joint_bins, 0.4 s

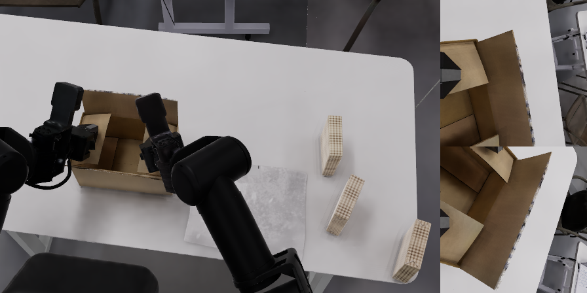R joints -35 -3 35 -96 -43 74 -25, 516 75 130, 56 38 -74, 56 -83 0, 0. L joints -17 20 -4 -117 46 83 25, 512 213 135, 67 -11 -74, -16 -99 0, 0. Camera -26 -171 1201, 46 9 -88, 19 -98 0

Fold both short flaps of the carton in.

123 122 140 137 114 115 123 0 131 136 119 135 137 113 134 0
